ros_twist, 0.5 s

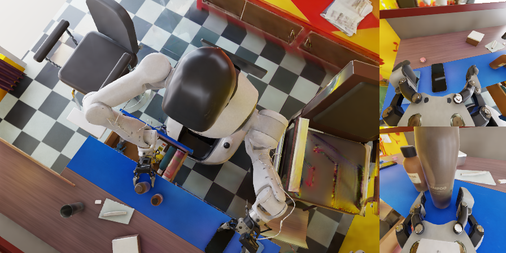R 454 -96 919, 88 47 -6, 47 -88 0, 78. L 452 348 1082, 93 -25 -26, -25 -97 1, 120. Camera 284 68 2112, -17 -10 -98, -49 87 0

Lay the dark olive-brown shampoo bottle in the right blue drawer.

right_twist: {linear: {x: 0.018, y: 0.009, z: -0.001}, angular: {x: 0.00, y: -0.01, z: 0.00}}
right_gripper: {position: 0.068}
left_twist: {linear: {x: 0.000, y: 0.000, z: 0.000}, angular: {x: 0.00, y: 0.00, z: 0.00}}
left_gripper: {position: 0.120}
